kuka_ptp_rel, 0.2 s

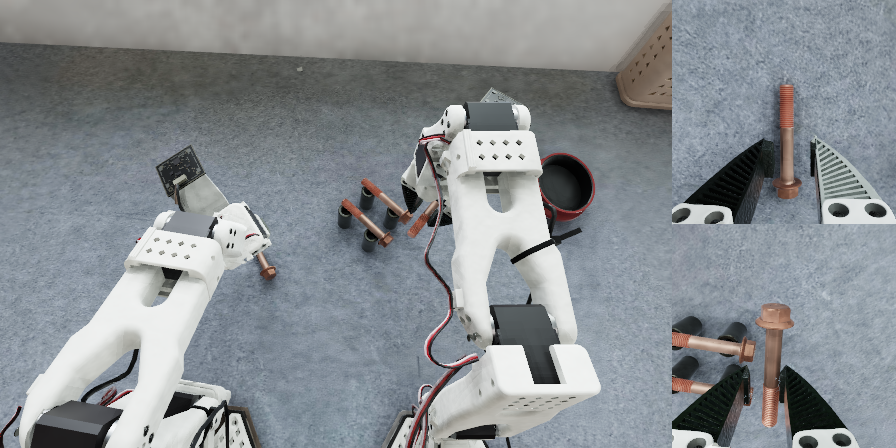R joints -4 13 -16 92 -125, 216 -111 84, 3 -1 -100, -58 -82 -1, 9. L joints 5 -18 41 48 -45, 199 83 44, 31 -4 -95, 54 -81 21, 18. Camera 42 -2 451, 41 -1 -91, 3 -100 2

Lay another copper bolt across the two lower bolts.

R: PTP_REL {A1 -3.73, A2 5.55, A3 -7.13, A4 2.72, A5 -6.02}
R: GRIP(0.0)
L: PTP_REL {A1 0.09, A2 -0.38, A3 0.17, A4 -0.37, A5 -0.05}
L: GRIP(18.4)
